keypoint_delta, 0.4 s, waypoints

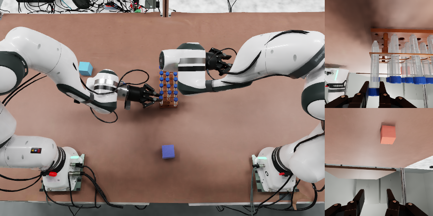R 302 760 505, 88 40 25, -28 1 96, 42. L -23 926 397, 91 41 1, -2 1 100, 20. Camera 1045, -1 94 35, 100 1 0

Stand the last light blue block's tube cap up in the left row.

R500500500499500505502500496 L501515500501500480501500520
